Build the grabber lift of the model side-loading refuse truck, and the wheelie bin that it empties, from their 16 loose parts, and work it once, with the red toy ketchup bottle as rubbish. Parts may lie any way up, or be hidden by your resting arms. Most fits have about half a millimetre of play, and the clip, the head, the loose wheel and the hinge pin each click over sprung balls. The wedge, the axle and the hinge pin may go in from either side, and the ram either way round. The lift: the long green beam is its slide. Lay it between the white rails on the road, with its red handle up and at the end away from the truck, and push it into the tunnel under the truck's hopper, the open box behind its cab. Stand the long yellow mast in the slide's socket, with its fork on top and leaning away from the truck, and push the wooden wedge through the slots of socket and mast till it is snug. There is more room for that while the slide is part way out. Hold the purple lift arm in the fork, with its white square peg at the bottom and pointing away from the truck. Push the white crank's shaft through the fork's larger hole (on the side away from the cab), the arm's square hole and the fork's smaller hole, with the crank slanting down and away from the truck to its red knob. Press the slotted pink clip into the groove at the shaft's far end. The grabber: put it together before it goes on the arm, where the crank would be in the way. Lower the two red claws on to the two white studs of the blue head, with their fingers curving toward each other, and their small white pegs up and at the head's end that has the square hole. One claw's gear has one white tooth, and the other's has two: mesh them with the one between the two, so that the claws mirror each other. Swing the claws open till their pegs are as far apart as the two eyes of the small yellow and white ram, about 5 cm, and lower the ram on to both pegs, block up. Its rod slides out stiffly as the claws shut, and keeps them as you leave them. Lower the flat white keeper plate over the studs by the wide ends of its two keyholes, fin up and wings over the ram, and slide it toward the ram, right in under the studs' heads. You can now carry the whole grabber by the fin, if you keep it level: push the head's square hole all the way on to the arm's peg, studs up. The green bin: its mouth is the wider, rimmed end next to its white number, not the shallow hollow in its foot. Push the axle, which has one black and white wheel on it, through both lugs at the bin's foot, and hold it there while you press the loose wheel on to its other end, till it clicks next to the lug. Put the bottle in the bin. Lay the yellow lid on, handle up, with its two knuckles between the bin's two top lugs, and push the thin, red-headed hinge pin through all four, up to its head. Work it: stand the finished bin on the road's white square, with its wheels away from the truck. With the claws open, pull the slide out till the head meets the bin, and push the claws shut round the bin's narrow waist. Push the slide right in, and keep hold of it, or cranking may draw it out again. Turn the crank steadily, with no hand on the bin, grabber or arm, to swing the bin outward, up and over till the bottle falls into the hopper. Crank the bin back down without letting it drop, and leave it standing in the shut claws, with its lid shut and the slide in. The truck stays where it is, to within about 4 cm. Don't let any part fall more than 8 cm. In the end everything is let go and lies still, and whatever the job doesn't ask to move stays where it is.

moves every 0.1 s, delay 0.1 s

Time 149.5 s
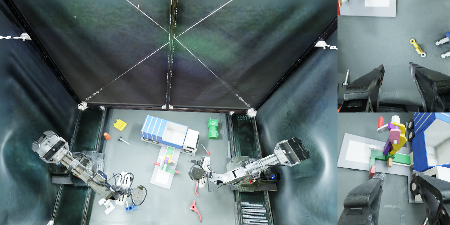C564 R538775302431563536521469593041 L459785280527592529487534407040

R532510493494499492500 L501504478493490504500
R536513494494499491500 L501505476492489504500
R534512494495499492500 L502504477492489504500
R520509496497499495500 L501505473491488505500
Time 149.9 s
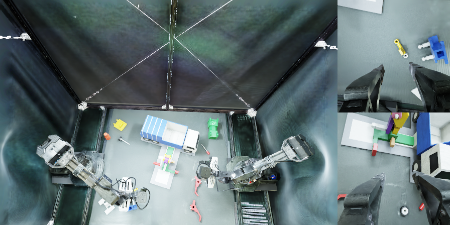C564 R550777301437571531518475595041 L459787272518595524498525403040

R508506497499499497500 L501507469490486506500
R502505498 L502509468489485506500
R501504498 L502509472490486506500
R501504497 L502507477492489504500
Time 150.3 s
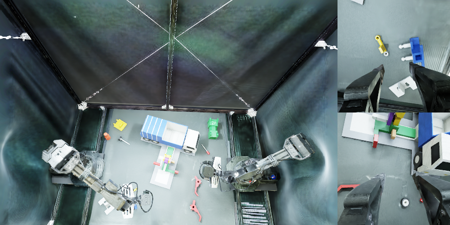C564 R551777301438572530518476595041 L459791262507599516513515402040

R501504498 L502506483494491503500
R501504498 L502506487495494502500
R500503499 L503505489496495501500
R500502498 L503504491497496500500
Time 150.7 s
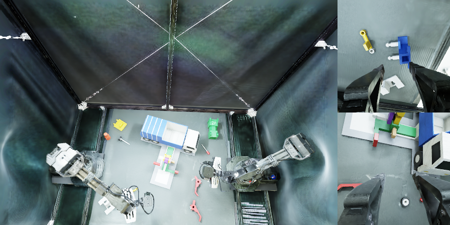C564 R552778300439573530517475595041 L459795257501599511522510403040

L503503493497496500500
L502503493497497500500
L502502493497497500500
L503502493497497500500
